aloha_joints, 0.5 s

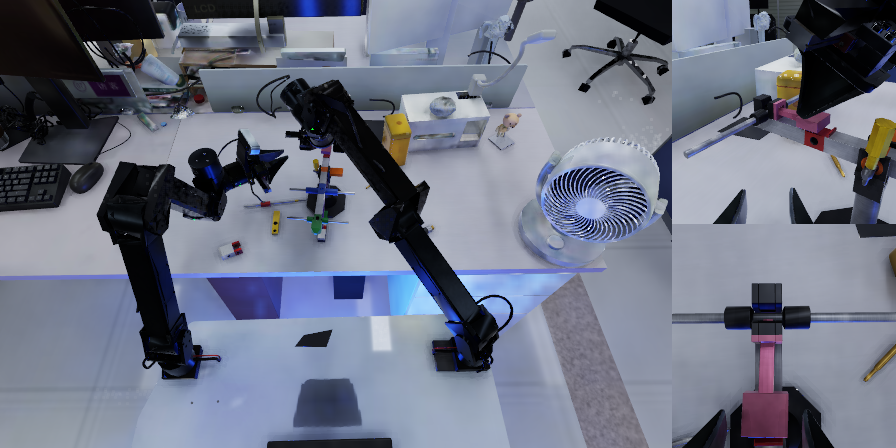R joints 38 153 177 -90 23 42, 469 -10 168, 50 -8 -86, -14 -99 1, 37. L joints -7 116 53 63 54 2, 451 100 153, 48 -87 -1, -87 -48 0, 21. Camera -195 -25 835, 54 0 -84, -3 -100 -1
[-0.124, 2.020, 0.930, 1.108, 0.936, 0.036, 0.24, 0.670, 2.668, 3.090, -1.577, 0.393, 0.737, 0.42]

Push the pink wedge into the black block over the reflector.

[-0.124, 2.020, 0.930, 1.108, 0.936, 0.036, 0.25, 0.691, 2.655, 3.129, -1.615, 0.417, 0.750, 0.44]
